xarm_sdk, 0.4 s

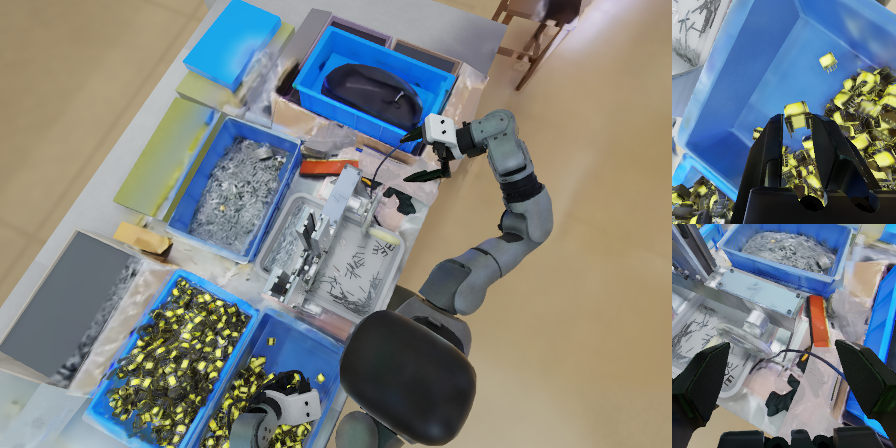R 173 -341 263, 68 43 -59, 52 -85 -3, 82. L 154 164 117, -9 -36 -93, -59 77 -24, 20. Camera 146 -6 853, 13 -23 -96, -86 -50 0
right.set_servo_cartesian([172.6, -341.0, 262.9, -177.5, -53.9, 29.2])
right.set_gripper_position(850)
left.set_servo_cartesian([154.5, 164.4, 117.4, -165.7, -16.5, -146.6])
left.set_gripper_position(208)

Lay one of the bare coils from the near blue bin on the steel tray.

left.set_servo_cartesian([153.1, 136.4, 121.4, -161.6, -21.7, -146.0])
left.set_gripper_position(138)
